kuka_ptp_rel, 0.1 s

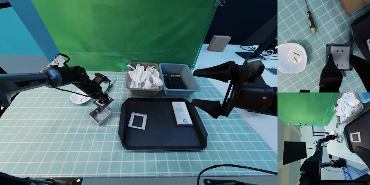R joints -6 49 -43 72 62 3, 221 -136 323, 54 78 -31, -13 -28 -95, 99. L joints -7 98 -63 -14 42 34, 366 221 88, 27 -18 -95, -52 -85 2, 51. Camera 16 32 521, 68 -1 -73, 1 -100 2

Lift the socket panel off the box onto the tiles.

R: GRIP(99.8)
L: PTP_REL {A1 -0.29, A2 2.09, A3 -2.04, A4 0.09, A5 -0.08, A6 -0.27}
L: GRIP(40.1)
